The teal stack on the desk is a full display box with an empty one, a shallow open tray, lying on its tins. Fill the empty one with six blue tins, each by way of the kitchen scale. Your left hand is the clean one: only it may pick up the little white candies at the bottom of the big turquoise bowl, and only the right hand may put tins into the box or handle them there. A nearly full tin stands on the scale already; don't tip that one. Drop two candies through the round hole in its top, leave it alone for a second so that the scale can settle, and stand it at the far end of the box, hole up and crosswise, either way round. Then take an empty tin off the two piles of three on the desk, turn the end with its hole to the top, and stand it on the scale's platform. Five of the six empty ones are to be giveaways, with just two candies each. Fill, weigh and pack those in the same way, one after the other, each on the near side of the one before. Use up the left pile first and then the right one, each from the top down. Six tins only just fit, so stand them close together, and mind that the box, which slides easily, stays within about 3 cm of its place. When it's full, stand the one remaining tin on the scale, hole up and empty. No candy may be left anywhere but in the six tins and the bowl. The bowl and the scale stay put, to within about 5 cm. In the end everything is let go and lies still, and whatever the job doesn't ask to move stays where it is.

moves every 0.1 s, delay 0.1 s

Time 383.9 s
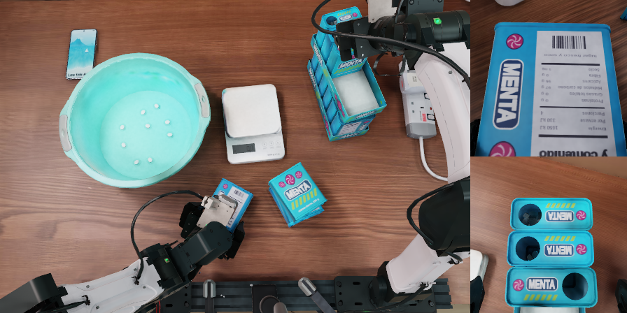C573 R559665370483580558596499529087 L493721289535572560587499451088

hold
hold
L500500501500500500460
L500500501500500500460
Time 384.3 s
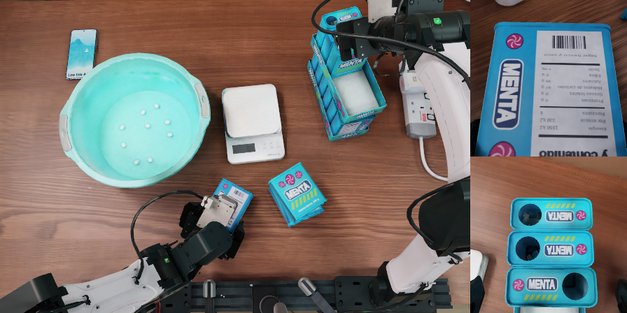C573 R559665370483580558596499529087 L493721289535571560587499451080

L500500500500500500460
L500499500500500500460
L500500500500500500460
hold
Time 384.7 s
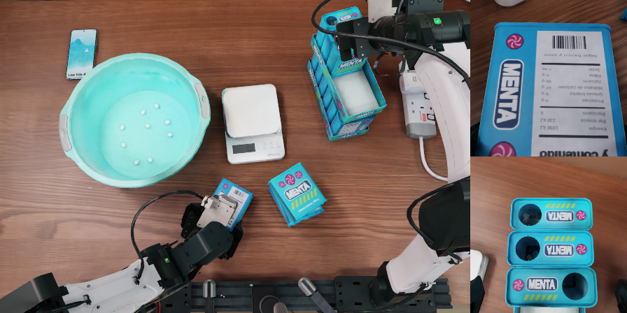C573 R559665370483580558596499529087 L493721289535571560587499451080

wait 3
L505485503502501499490
L510471506504501498490
L513467508505502497490
L514463509507504500490
L508465505507505507490
